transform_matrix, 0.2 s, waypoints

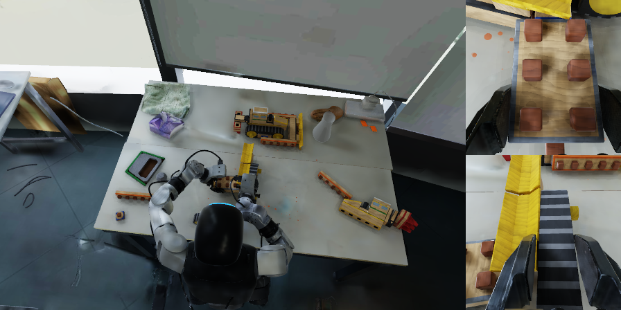R 345 -82 73, 89 -15 -43, -13 -99 7, 30. L 343 29 24, 1 -69 -72, -100 -4 2, 63. Camera -153 -39 1107, 51 3 -86, 7 -100 0
right matrix: 0.432 -0.135 0.892 0.345 0.004 -0.988 -0.151 -0.082 0.902 0.069 -0.426 0.073; gripper: 0.030
left matrix: 0.048 -0.999 0.013 0.343 -0.719 -0.043 -0.694 0.029 0.693 0.024 -0.720 0.024; gripper: 0.063

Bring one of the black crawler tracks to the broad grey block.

right matrix: 0.453 -0.053 0.890 0.337 0.010 -0.998 -0.064 -0.049 0.891 0.038 -0.452 0.069; gripper: 0.000
left matrix: 0.013 -1.000 -0.013 0.338 -0.698 0.001 -0.716 0.015 0.716 0.019 -0.698 0.028; gripper: 0.023
